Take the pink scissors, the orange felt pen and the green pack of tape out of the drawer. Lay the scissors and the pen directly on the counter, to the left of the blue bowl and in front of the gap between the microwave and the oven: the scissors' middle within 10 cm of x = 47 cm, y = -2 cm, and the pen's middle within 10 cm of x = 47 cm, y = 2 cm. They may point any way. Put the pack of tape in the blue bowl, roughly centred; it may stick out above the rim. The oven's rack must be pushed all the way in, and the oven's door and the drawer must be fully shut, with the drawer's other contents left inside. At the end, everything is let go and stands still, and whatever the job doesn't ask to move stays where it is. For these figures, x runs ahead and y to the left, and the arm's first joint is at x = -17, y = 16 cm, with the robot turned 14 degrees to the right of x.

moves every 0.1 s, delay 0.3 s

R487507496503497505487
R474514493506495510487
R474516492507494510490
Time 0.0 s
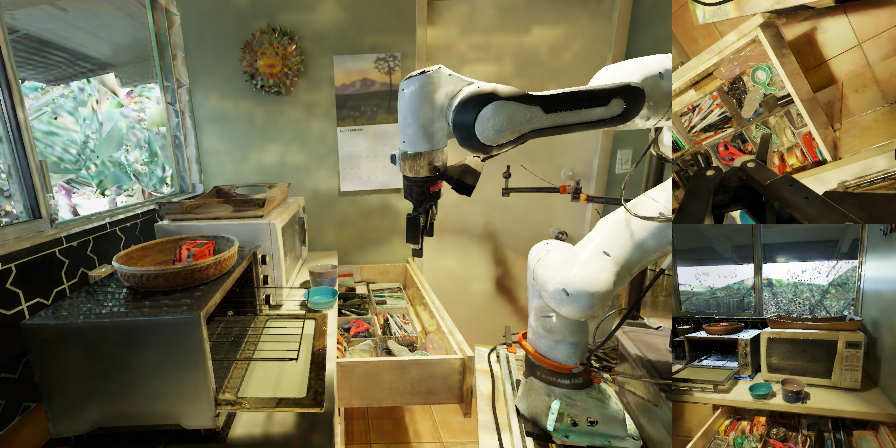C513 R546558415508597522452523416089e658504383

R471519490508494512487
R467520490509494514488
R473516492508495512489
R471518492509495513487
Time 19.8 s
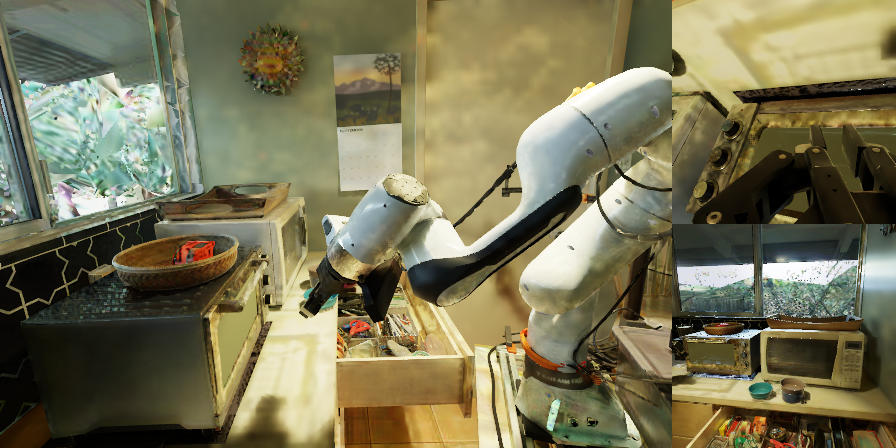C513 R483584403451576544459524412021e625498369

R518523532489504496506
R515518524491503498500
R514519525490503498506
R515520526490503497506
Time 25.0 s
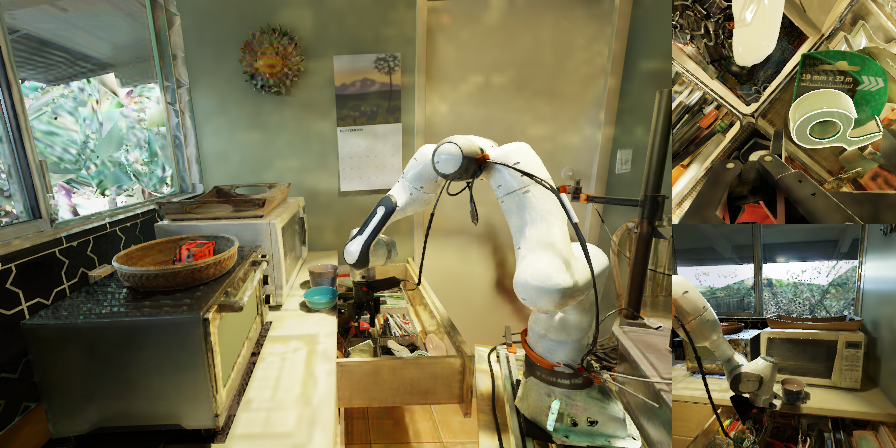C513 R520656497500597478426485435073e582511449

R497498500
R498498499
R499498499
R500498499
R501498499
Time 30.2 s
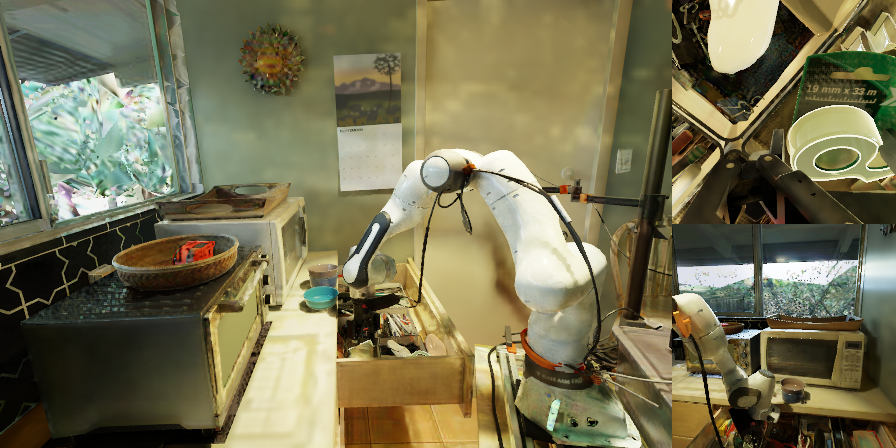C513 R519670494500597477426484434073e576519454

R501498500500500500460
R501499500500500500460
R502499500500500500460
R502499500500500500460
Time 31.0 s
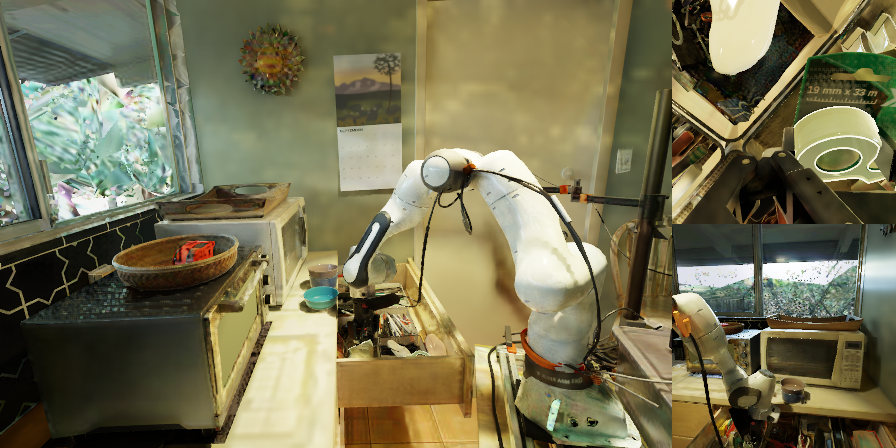C513 R520669494500597476426484434058e577518454

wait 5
R500487501
R502473502
R503461502
R504453502
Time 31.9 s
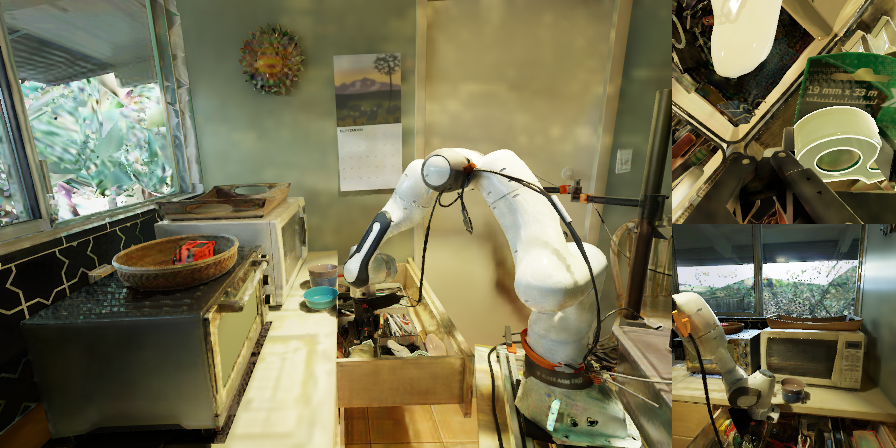C513 R520669494500597476426484434058e577517453

R504442502
R503433502
R502426503
R502422503
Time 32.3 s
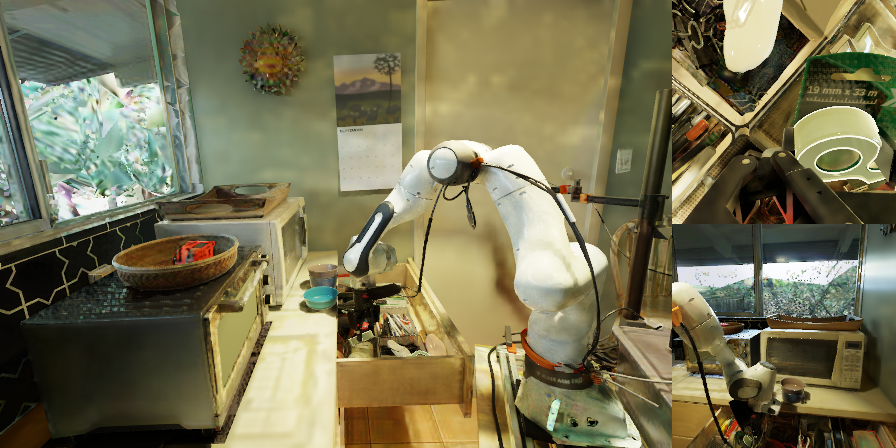C513 R520657495500597477427484434058e581511449

R499421504
R495422505
R492440505502509499490
R490458505505516498490
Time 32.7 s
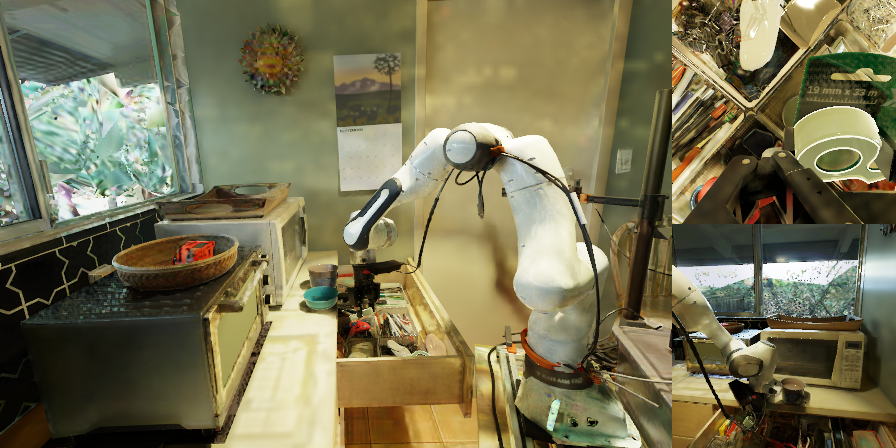C513 R521638497501597477427485433058e587504442

R489474504506522496490
R488483503507524495490
R487485501508526495490
R486484502509526495490
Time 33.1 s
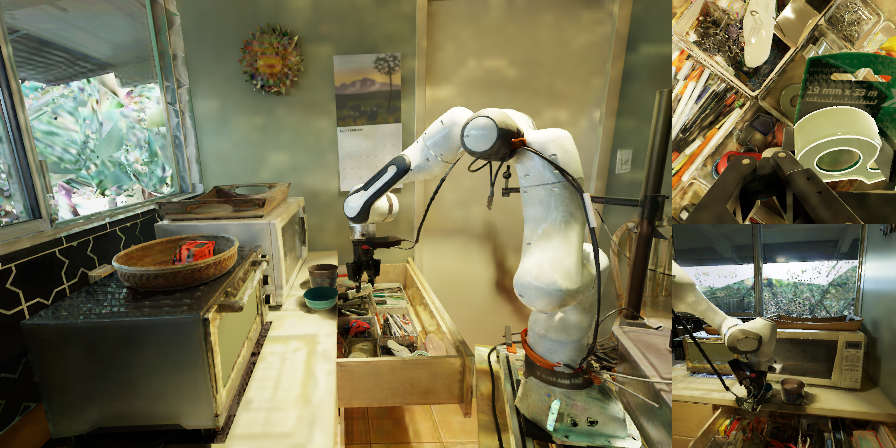C513 R520618499499598481420488441058e593498433

R486483504510527495490
R485482505510527496490
R485482506511527496490
R484483507511527497490
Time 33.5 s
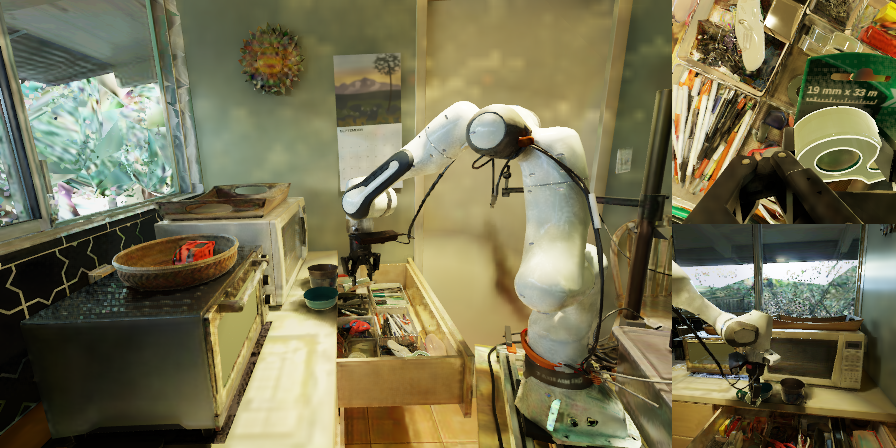C513 R518613499502599488408497461058e594496430

R483483507511527497490
R482482508510527497490
R484487507507520498490
R487492505504512499490
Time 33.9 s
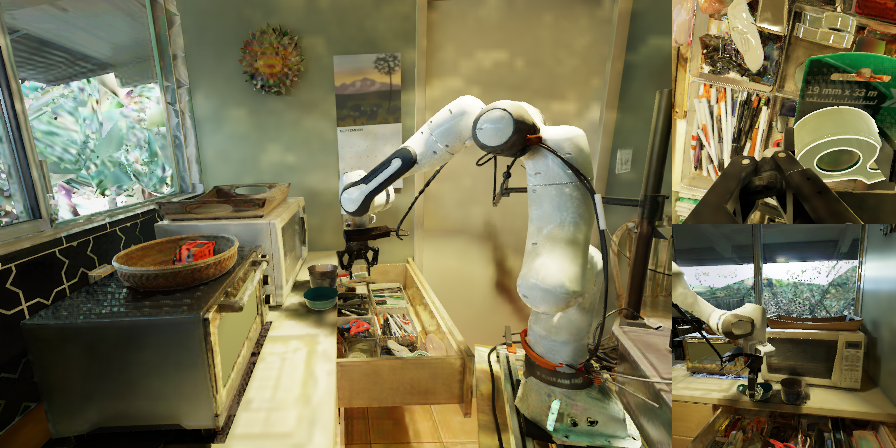C513 R516607499506600497401505486058e594495427

R491497504502507500490
R493499503501504500490
R493500503500503500490
R492500502
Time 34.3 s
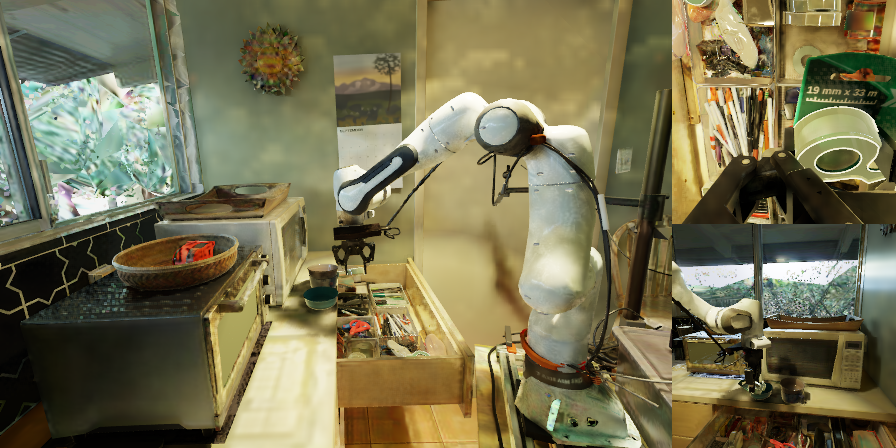C513 R514604500507600502400507500058e594495426

R492500502
R494501501
R495502502
R497503502
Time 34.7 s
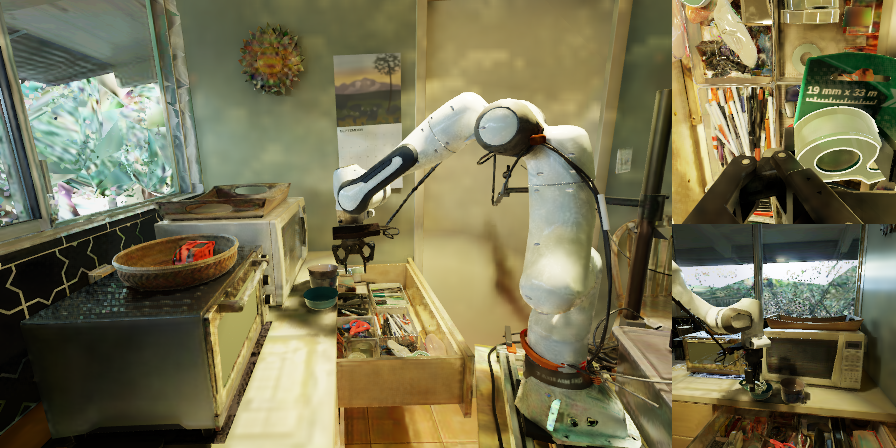C513 R513604500507600503400507503058e594495426

R499502501
hold
hold
hold
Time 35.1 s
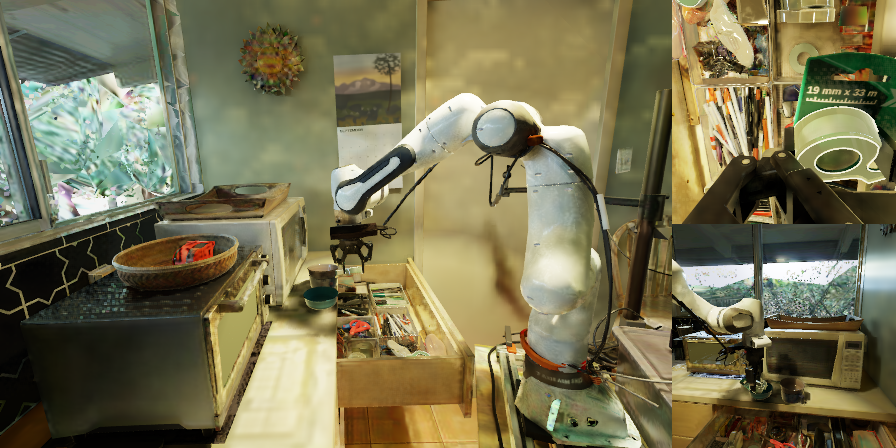C513 R512604501507600502400507503058e593495426

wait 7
R486499497
R471499495501501500490
R462500494
R453504495
R450508498
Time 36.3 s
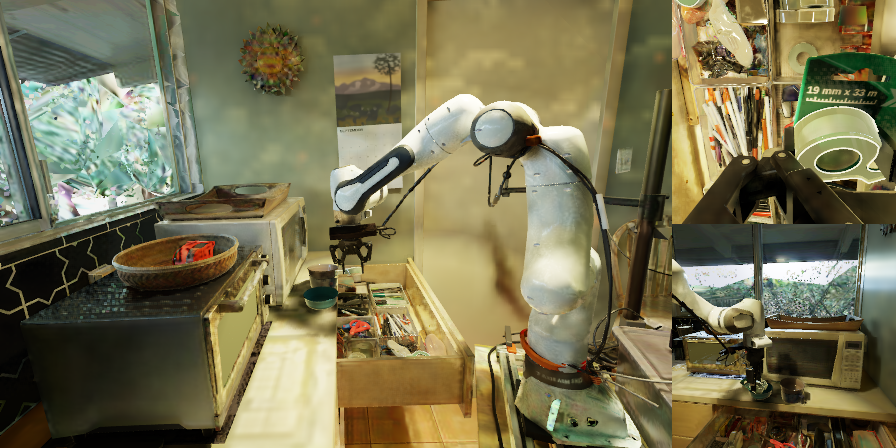C513 R511604501507600502400507503058e592496427

R453509502
R460518504
R467525506
R478523506
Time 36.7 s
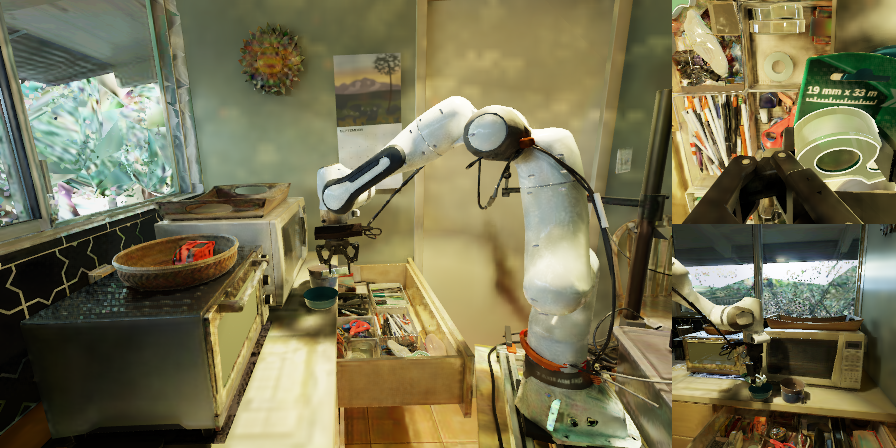C513 R499603497506600502400506503058e588498429

R486525507
R491523507
R493522507
R493520507
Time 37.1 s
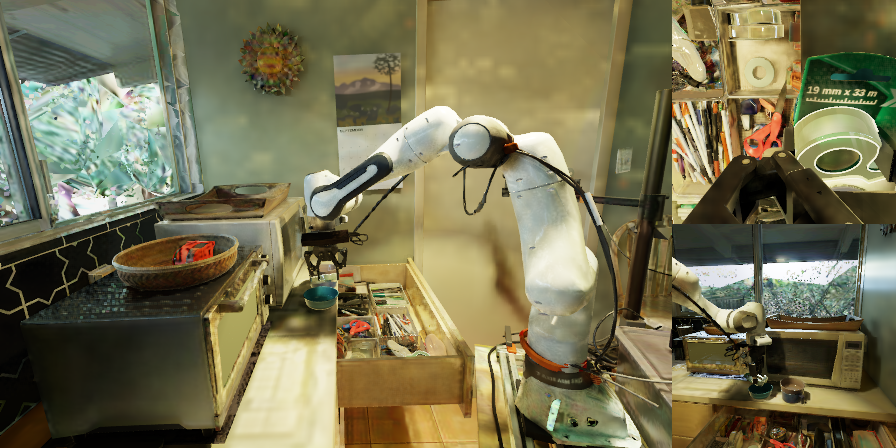C513 R491609496507600501400507504058e581502433

R494518507
R494517506
R495515506503501500490
R495515506503501500490
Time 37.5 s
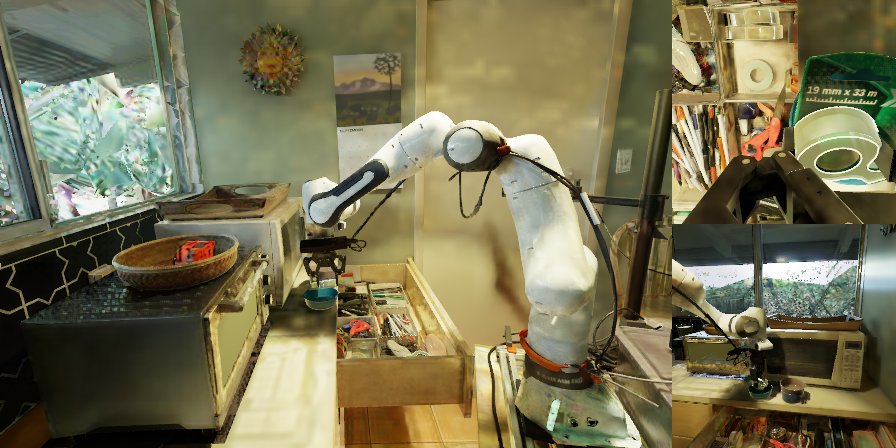C513 R490613497508600501400508504058e579504434

R495515505
R495515505
R496512505
R496510505
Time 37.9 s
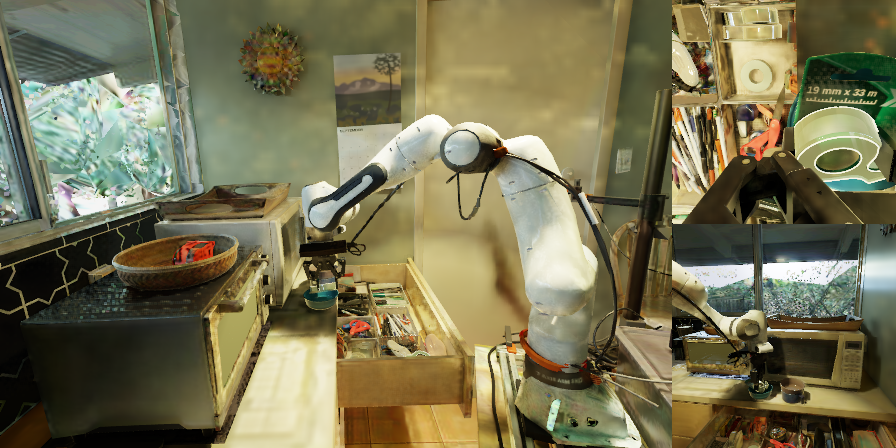C513 R490616497509600501400508504058e578505435

R496508505
R496506505
R497506505
R497506505
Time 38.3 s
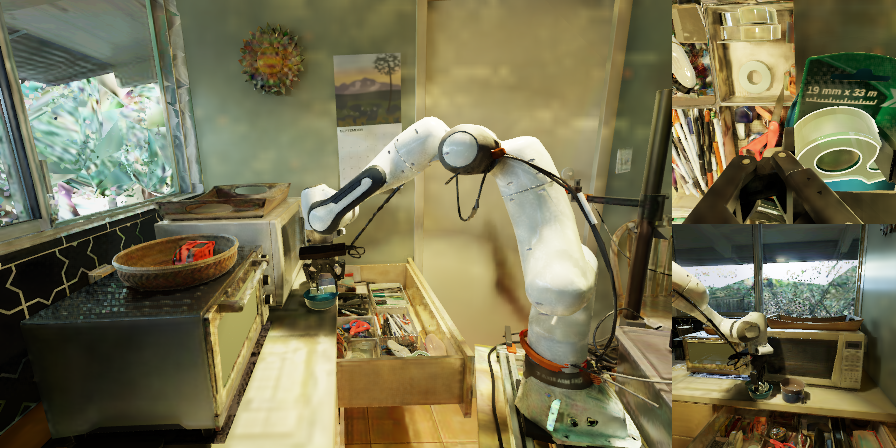C513 R490618497509600501400509504058e577506436

R497506504
R499505502
R500503501
hold
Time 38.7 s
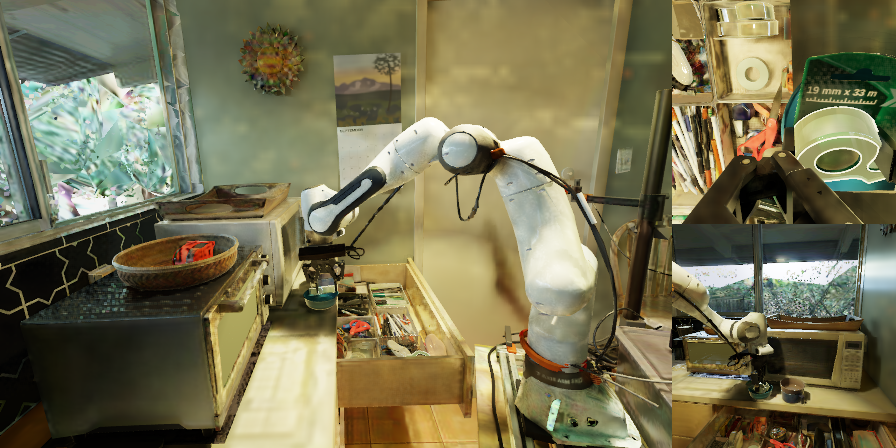C513 R489618498508600502400508505058e577506436

hold
hold
hold
hold
